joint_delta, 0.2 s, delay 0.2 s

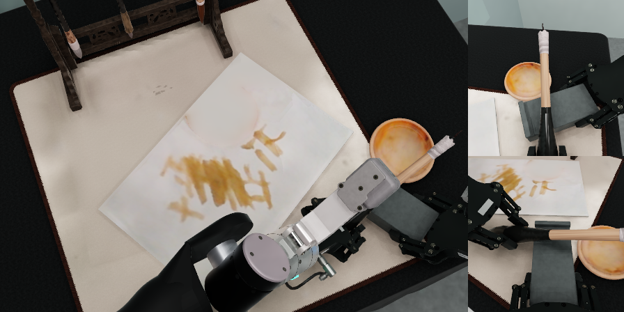R joints 13 87 -82 -119 51 -22 -20, 281 -243 29, 69 44 -57, 54 -84 1, 58. L joints -51 20 92 -99 -53 38 8, 308 -156 44, 19 -70 -69, -97 -26 -1, 33. Camera 168 66 812, 35 -13 -93, -34 -94 0

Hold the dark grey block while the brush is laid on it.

R500500500500500500500459 L490540480434479532511525
